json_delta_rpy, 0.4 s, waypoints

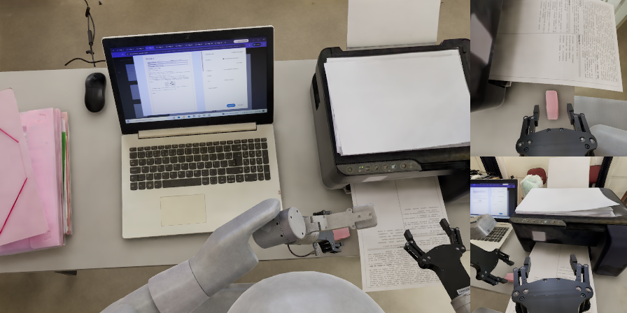R 246 -325 191, 92 25 -30, 25 -97 -3, 71. L 273 -169 59, 9 -58 -81, -99 -16 0, 51. Camera 103 60 1147, 31 -1 -95, -3 -100 0

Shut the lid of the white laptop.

{"left": {"position": {"x": 39.0, "y": 28.2, "z": 17.0}, "rotation": {"roll": -1.1, "pitch": -0.5, "yaw": 2.4}, "grip": 0.00}}
